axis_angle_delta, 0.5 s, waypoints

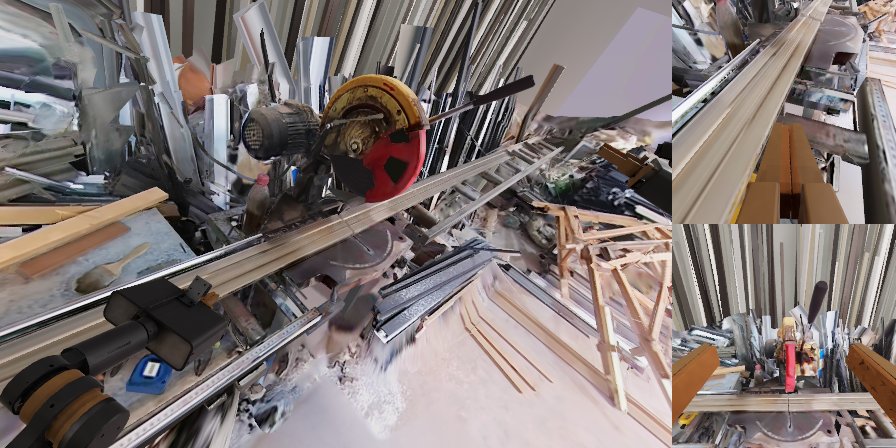R 586 -680 607, 92 39 5, 39 -92 0, 72. L 703 -112 168, 59 -68 -44, -76 -66 0, 0. Base. Head -30 42. Camera 339 -16 677, 64 -51 -58, -38 -86 33

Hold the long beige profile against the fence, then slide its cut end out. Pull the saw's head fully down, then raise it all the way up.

right position: 0.0 0.0 0.0; rotation: -0.07 0.99 0.11 0.3
left position: 0.0 0.0 0.0; rotation: 0.58 -0.76 0.30 0.1
base: 2.2 -1.1 -0.1
head: 0.8 0.2
